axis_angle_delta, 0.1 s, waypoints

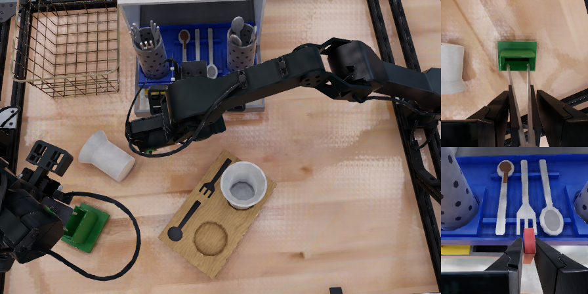R 72 13 92, 77 -1 -64, -2 -100 -1, 9. L -188 263 188, 1 0 -100, -89 46 0, 23. Camera -312 -15 791, 33 -1 -94, -7 -100 -1

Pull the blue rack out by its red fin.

right position: -4.0 0.1 0.0; rotation: 0.49 0.61 0.63 3.6; gripper: 0.0
left position: 0.0 0.0 0.0; rotation: 0.37 0.57 0.73 0.4; gripper: 2.0
